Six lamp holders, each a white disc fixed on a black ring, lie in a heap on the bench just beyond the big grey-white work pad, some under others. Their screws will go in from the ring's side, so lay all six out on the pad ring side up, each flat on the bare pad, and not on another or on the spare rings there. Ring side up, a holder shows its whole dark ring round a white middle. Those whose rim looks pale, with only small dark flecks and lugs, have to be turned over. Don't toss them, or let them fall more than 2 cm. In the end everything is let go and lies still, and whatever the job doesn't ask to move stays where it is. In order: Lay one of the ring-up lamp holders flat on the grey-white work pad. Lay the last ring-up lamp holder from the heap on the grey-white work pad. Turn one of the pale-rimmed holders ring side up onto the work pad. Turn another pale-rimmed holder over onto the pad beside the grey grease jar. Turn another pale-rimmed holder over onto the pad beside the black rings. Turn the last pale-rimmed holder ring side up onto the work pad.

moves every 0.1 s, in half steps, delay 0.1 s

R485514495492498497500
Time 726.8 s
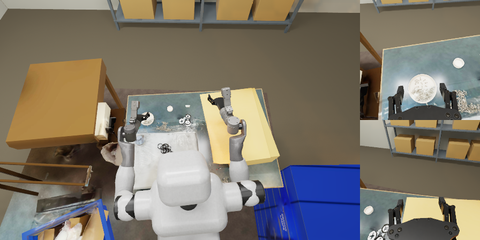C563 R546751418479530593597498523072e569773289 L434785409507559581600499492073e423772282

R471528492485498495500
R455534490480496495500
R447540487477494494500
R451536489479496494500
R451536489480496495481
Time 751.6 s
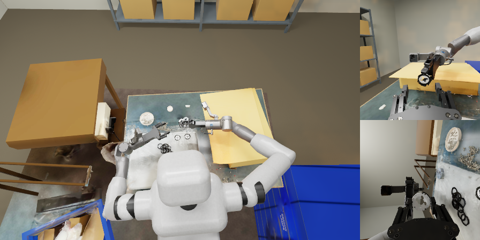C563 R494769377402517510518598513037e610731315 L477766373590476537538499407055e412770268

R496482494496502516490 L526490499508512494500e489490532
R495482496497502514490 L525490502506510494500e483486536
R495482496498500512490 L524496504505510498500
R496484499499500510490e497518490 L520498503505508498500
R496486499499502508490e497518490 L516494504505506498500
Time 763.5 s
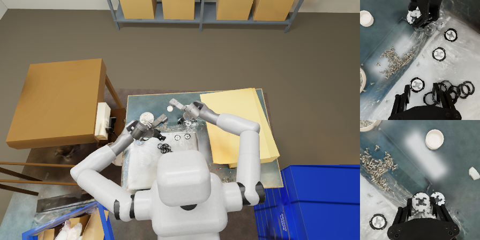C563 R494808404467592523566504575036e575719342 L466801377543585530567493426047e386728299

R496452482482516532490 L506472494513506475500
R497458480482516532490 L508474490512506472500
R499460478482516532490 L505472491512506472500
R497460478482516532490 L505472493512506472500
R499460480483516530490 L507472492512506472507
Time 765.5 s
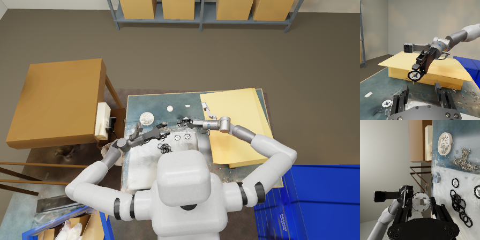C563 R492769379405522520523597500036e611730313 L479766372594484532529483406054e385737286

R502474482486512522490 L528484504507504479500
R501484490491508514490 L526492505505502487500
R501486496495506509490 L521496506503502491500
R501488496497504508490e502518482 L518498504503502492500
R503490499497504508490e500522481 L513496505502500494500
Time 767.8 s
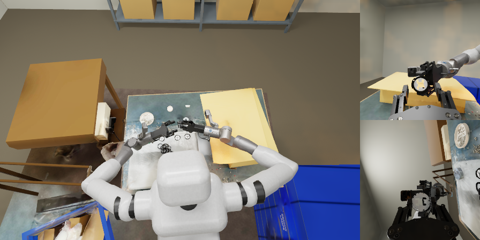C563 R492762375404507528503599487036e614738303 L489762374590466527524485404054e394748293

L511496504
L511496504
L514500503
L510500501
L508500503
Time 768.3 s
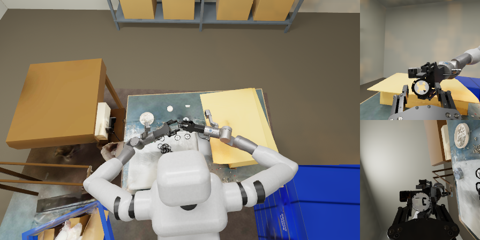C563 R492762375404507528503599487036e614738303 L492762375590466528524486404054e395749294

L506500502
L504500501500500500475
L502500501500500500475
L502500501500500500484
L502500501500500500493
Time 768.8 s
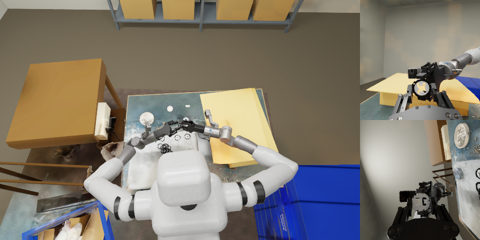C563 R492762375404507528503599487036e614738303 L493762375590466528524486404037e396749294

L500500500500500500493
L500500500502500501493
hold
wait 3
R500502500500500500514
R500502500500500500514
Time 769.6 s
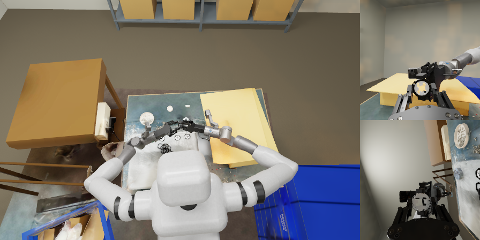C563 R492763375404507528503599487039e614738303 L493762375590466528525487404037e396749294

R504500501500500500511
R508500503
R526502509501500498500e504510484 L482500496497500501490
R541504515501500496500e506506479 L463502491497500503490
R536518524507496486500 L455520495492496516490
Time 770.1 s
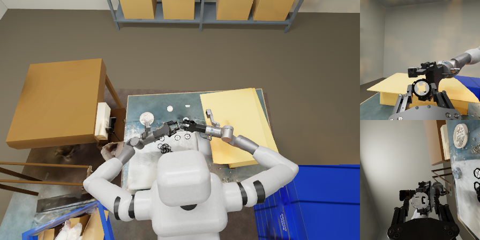C563 R496763376404507528504599487050e614738303 L489762374590467528524486404037e393747293

R524532528512492472500 L458532498486494527504
R513528534515490469500 L462534499485494531500
R508528532516488467500 L463534502487492531490
R506530532516490467500e478510526 L466534501486492533490
R504530531515490469500e475512527 L468534501484494533490
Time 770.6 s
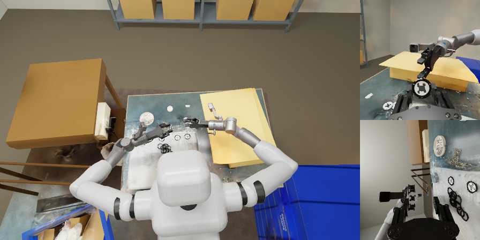C563 R500772382407529521530595500050e612737306 L481771375593494536534482408037e385738287

R502528530513490471500 L468532501485494531490
R503528533514488467500 L468534501484492533504
R502526530516488467500 L470534502484492533500
R502528530515488469500 L471532503486494533490
R500530530515488469500 L470534502486494533490
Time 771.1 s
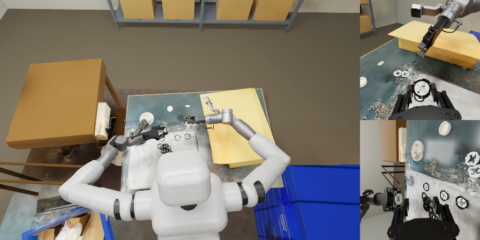C563 R502782389419556517558580517050e605737315 L471783375586531540547481414037e380729284

R500530530516488467500 L470532502487492531490
R499530527514488467500 L470534502485492531490
R498530529514488467500 L471534503484494533504
R498528529516488467500 L471532504486494533490
R500528530515488469500 L475530504487494531493e505506515
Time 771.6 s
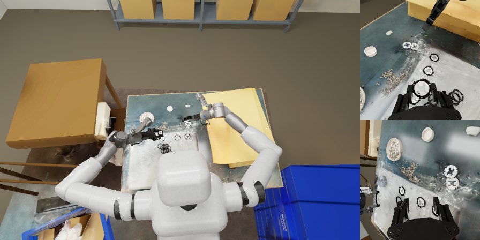C563 R503790395435574517575558532050e598735324 L464792376571558539557484419037e379725285

R501530528513488469500 L473534503485494531494e510510519
R501532528514488467500 L473534503485492531493
R498530529516488467500e461474537 L473536505486492533490
R499530527516488467500e461470537 L473538503486494533490
R504530531515488465500 L473542503485494531490
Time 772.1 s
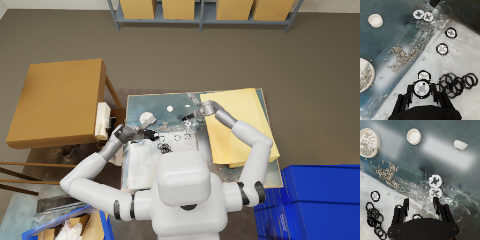C563 R503800403460589523584525548050e588732332 L455803376545584532566493426037e382727292

R501528528513488469500 L473540505485494529490
R498516518509492482500 L484524503491496518504
R500510511507496487500 L492522504497498509500
R504510512506498489500e486476516 L493528502497498508490
R499510508503496491500e483470517 L494528498497498508490
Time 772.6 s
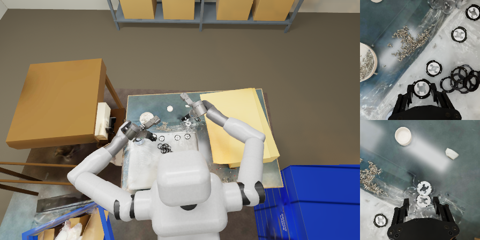C563 R504805407474592528584508554050e580730337 L451810377531591527569498428037e386729298

R506504513504496489500 L495524496496498505490
R500502511505498491500 L495522496497500503504e504494512
R501502509505498493500 L495520496497500503500e502490511
R500504506504498495500 L494514500498498506490
R502504507502498494500e490480509 L497514501
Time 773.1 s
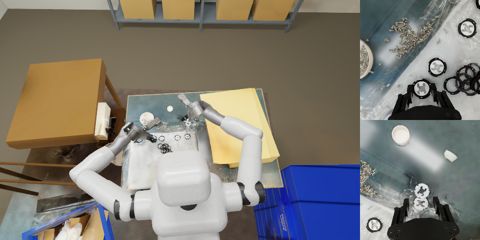C563 R504807408480593530583500556050e577726339 L450815377527593525570499429037e387729300

R502504507502498494500e488476510 L498514499499500504490
R503498510504498495500 L497512497499500502504
R501496504 L499506497
R499496504 L497504497499500502490
R499496504 L496502499
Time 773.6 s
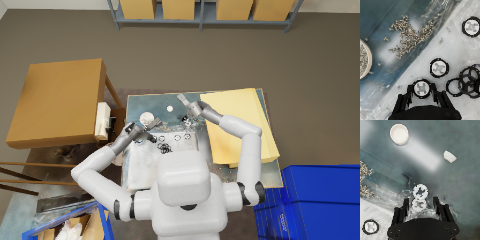C563 R504808409482593531582497557050e576724340 L450817377525594525570500429037e388730301

hold
L498502499498500499504
L498500499
L500500500500500500490
hold
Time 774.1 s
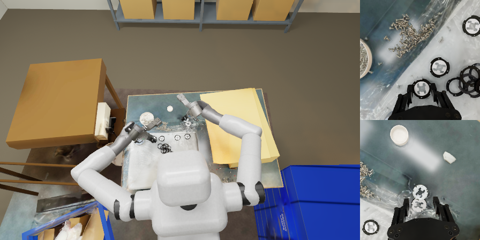C563 R504808409482593531582497557050e576723340 L449817377525594525570500429037e388730301

hold
L501500498500500500504
R499512504499500504500 L501500498500500500514
R497524509495500507500 L501500498500500500511
R498546506494500506500 L500496500500500500508
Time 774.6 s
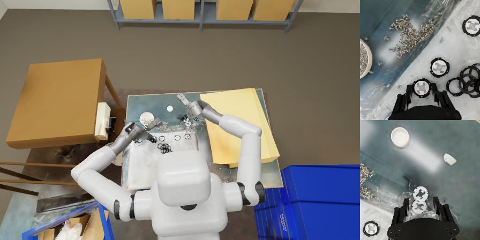C563 R503809410480593530582499557050e575724340 L450817377525594525570500429043e388730301

R499554504494500504500 L500494500
R501542498 L500494500
R503524499 L499478502e494478504
R501516496 L499468504e492472506
R502514494 L497466509
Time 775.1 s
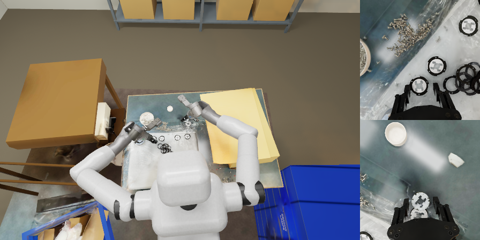C563 R503817412477593528582503557050e571726341 L450815376525594524570499429047e388728301

R499512496 L499478504
R499508496 L499482504
R499508496 L499482504
R501508496 L501480504
R501508496e501492503 L501480504e496478505
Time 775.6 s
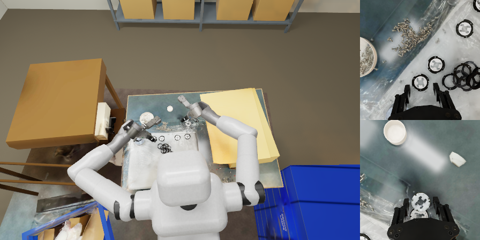C563 R503818412478593528582503557050e571727340 L449810376525594524570500429047e387725302

R499506496e501492503 L501480504e497474508
R501502498 L496482505
R501502498499500502479 L499490504
R501502498499500502479 L499496504
R503502499500502500487
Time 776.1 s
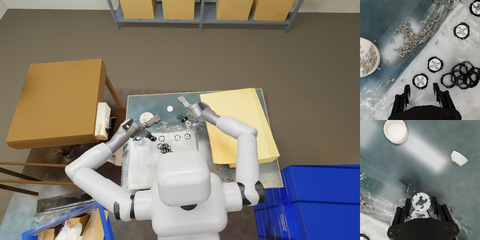C563 R503819411477593528582503557039e571726341 L450807377525594524570500429047e386722302

R501502498500502500493
R499502497499500502493
R501502498499500502493
hold
hold
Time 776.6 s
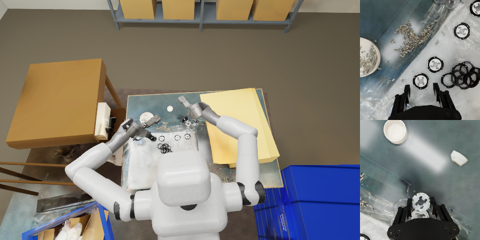C563 R503819411476593528582504557036e572726341 L449807377525594524570500429047e386722302

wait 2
R500482500 L504492499502500494500
R499462502 L510486497505502487500
R492440497495504513490 L514478497509504480500
R488432487493508525490 L518474496511504476500
R493438483489512530504 L519470494512506472500
R489444477489512532500 L522466493515506469500
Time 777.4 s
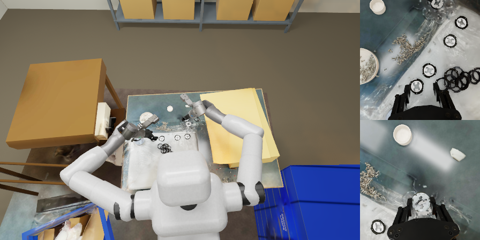C563 R502809408468592523583516553036e579724339 L454801377541586530567494426047e382720296

R490450475488512534490 L520468492515506469500
R489454473488512534490 L520468490513506469500
R490456473489512532504 L518468492513506471500
R489456471489512532500 L520468492513506471500
R490456473486512533490 L522468493513506469507
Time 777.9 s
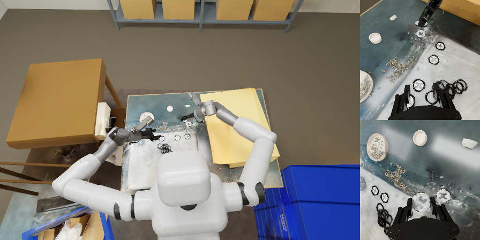C563 R500798400444581518579546539036e592724333 L460792375565566537559486421047e378719287

R492458474486512533490 L519470494513506469507
R492458474489512532504 L517470493513506471505
R491458471489512532500 L517470493513504471500
R491458471487512531490 L519470494513504469500
R493460472487512531490 L519472494513506469500
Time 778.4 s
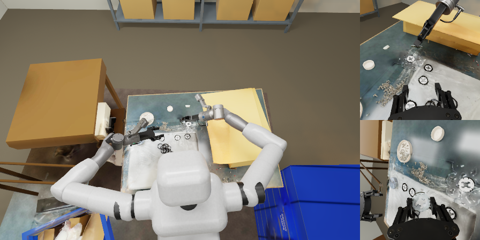C563 R497787393424563516565572523036e602727325 L466782374583539540549482415054e377721283

R493460472489512532504e527524461 L523470495513506471500
R493460472488512534500e525526460 L523470495513506471500
R491460471486512533490 L525470496513506469500
R493462472487512531490 L525472496513506469500
R491458471489512532504 L527470497513506471500
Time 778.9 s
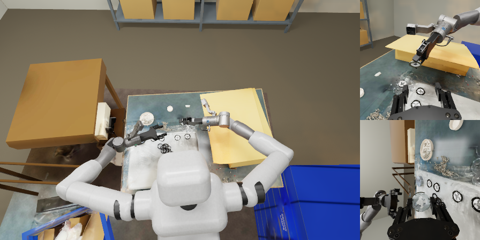C563 R495777385411541519543590507036e609731316 L473773373592508537538481410054e380727286

R492460469487512531500 L526470499513506471500
R492460469486512533490e513530458 L530470500513506469500
R494462470486512533490e510534455 L534472499513506469500
R495472477489508526504 L535482504511504476500
R498482487495504515500 L530492506505502485500e526538511
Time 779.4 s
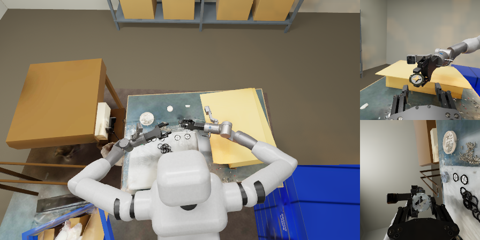C563 R493767378405517525515599492036e613736307 L481765372593478531527484405054e386736291

R498482495499504510490 L521494506503502491500e521530507
R498486495497504508490 L515496505503500492500
R498488495497504508504e499522480 L513496505502500494500
R499488497500504506500e495526479 L514496503502502494500
R498488495497502508490 L513494505503500492500
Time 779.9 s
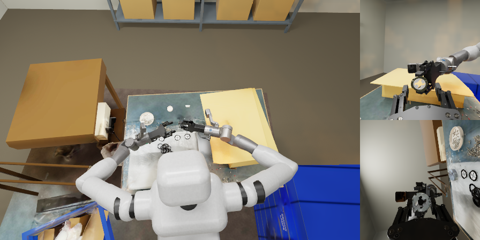C563 R493765375405510528507599488036e613738303 L486763373591470528524485404054e391742294

R497488497497502508490 L513494505503500492500
R497488497500502506504 L509496503
R498490499 L503498503
R499492502502500501490e496512492
R501494504e496512494
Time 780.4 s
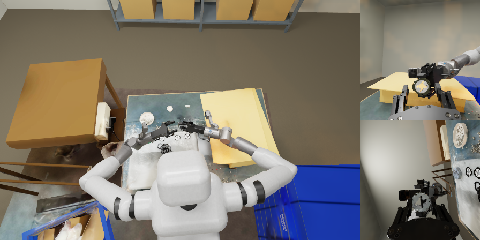C563 R493764374404507529503599487036e613740301 L488762374590467527523485404054e393744295

R497494501499500502504
R499496502
R499494504501500503490
R499494504
R499496502500500500504
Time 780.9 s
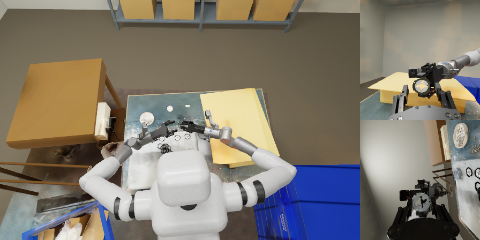C563 R493763374404506529503599487036e613741300 L488762374590467527523485404054e393744295

hold
R500498500502500501490
hold
R500502500500500500504
hold
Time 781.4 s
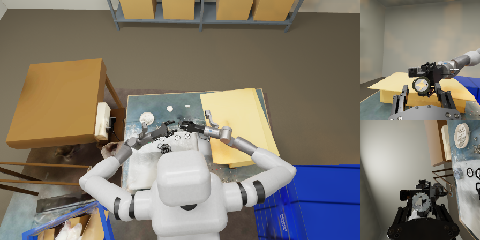C563 R492763375404506529503599487036e613741301 L488762374590466527523485404054e393744295

R500502500500500500490
L508502501501500498500
R500500500500500500504 L516502504503500497500
L518502502
R500500500500500500490 L514502503
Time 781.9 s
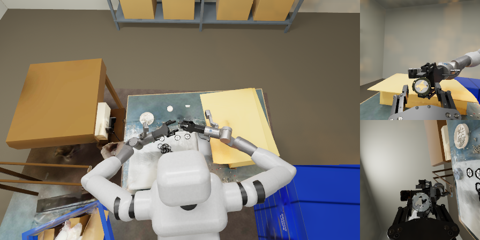C563 R492763375404506529503599487036e612741300 L490762375590465527524486404054e394745296

L512502502
R500500500500500500504 L514500503
L511500500
R500500500500500500490 L508500501
L506500500
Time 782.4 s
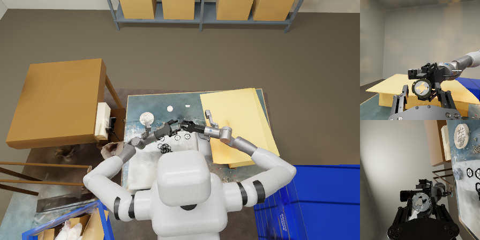C563 R492763375404506529503599487036e612741300 L493762375590465527524486404054e396746297

R500500500500500500504 L504500499500500500475
L503500499500500500475
R500500500500500500490 L503500497500500500484
L501502498500500500494
R499500497500500500504 L501502498500500500494
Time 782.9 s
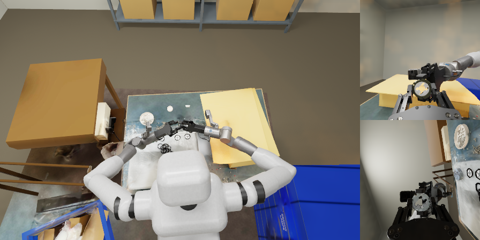C563 R493763375404506529503599487036e613741300 L493762376589464527524486404037e396746298

L501502498500500500494
R499500497500500500490 L501500498500500500504
hold
R500500500500500500504
hold
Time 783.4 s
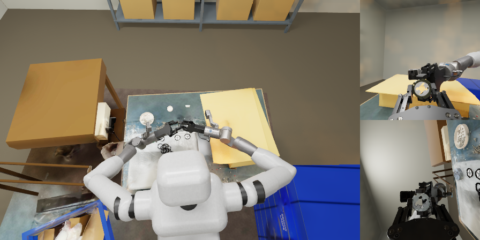C563 R493763375405506529503599487036e613741300 L493762375589464528524486404037e396746298

R500500500500500500514
R500500500500500500514
R504500501500500500510
R508500503
R526502509e502508482 L482502496499500502500
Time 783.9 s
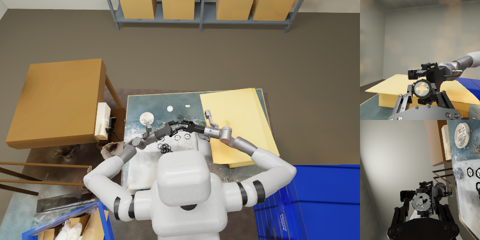C563 R492763374404506528502599487049e613741300 L494762375589464527524486404037e395746297

R541504515499500496500e506506479 L463504491499500504500
R539520522504500484500 L455518488492496516500
R529530527509496474500 L458530487487494525500
R520530528511494470500 L461532484487494531500
R515530529511494468500 L466532483486492533500
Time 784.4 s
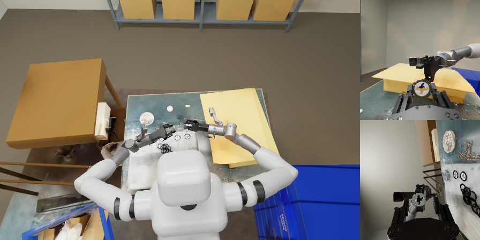C563 R499768377405518526516598491049e613741300 L485768372592479532529483406037e388740292

R512532526512492466500e486504521 L466530483487492531500
R510530527511492468500e482510521 L468530482485494531500
R506526530511494470500 L469530485484494533500
R507528528511494468500 L469530485486494533500
R506528525511492468500 L469530485487492531500
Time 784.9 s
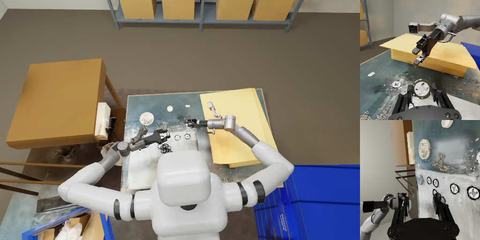C563 R502778383413544522546589502049e610741306 L477778368591513539541480411037e379728283

R506530525511492468500 L469530485487492531500
R504530525512494466500 L471530485486494533500
R504530525512492466500e472506530 L471530487486494533500
R502528524511492468500e468508531 L473530486487494531500
R501528526511494470500 L473530486487492531500
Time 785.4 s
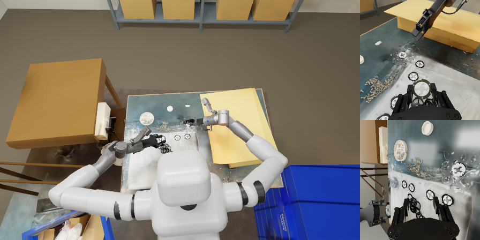C563 R504787388429567521571569515049e604741314 L469788364580545540552482417037e376720278

R502528524511492468500 L473530486486492533500
R505530523510492467500 L473530486486494533500
R504530525511492468500 L472532488487494531500
R502530524511492468500 L472532488487494531500
R503532522510492467500 L475534487485494531500
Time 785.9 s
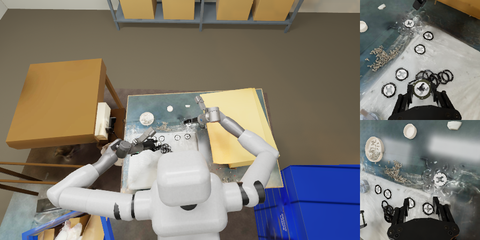C563 R506797393451584525586543526049e596741321 L460798360558573537563489423037e376718279

R503530522510492467500 L477534487485494531500e510522520
R505532523512492466500 L475538487485494531500e512528526
R503528522511492470500 L479536486486494527500
R500518513504496482500 L488522492491496518500
R500510511504498489500e485484518 L496520499497498509500
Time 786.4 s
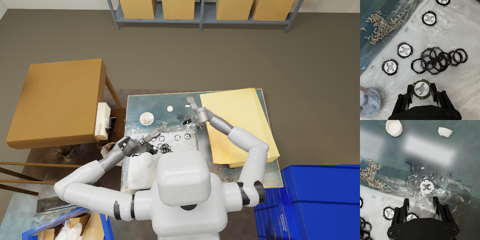C563 R507805398474592529592515535049e587740328 L453808356534590528569497428037e378723284

R504510512505498487500e489482517 L496526501498498506500
R502506511504498489500 L493528495496498505500
R501504509503498492500 L493522495496500505500
R504504508503498492500 L496518499
R504504508503498492500 L498516499499498504500
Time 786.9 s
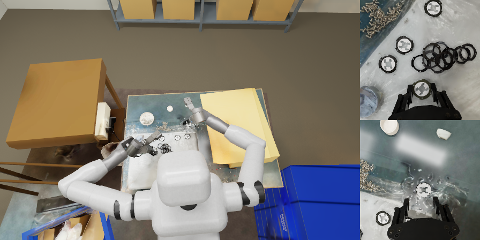C563 R507808400481593531593506537049e584738331 L452813356529592527570499429037e380726287

R502504507502500494500 L497516497
R502504507502500494500 L497516497499500504500
R501504509502500494500e494484511 L496516499
R502500507e499484510 L500508500
R502496507 Le500492506
